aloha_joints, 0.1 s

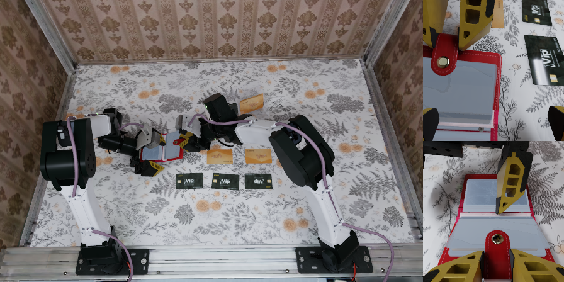R joints 38 129 85 0 -40 -34, 362 117 50, 4 84 -54, 100 -2 4, 21. L joints 4 116 65 -48 56 94, 319 192 33, -3 -83 -55, -99 -3 10, 93. Camera -162 -1 947, 50 3 -86, 0 -100 -3
[0.073, 2.019, 1.136, -0.841, 0.974, 1.645, 1.00, 0.672, 2.245, 1.475, 0.008, -0.692, -0.596, 0.23]

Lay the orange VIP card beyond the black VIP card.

[0.082, 2.052, 1.174, -0.773, 0.959, 1.641, 1.00, 0.688, 2.246, 1.478, -0.024, -0.771, -0.593, 0.12]
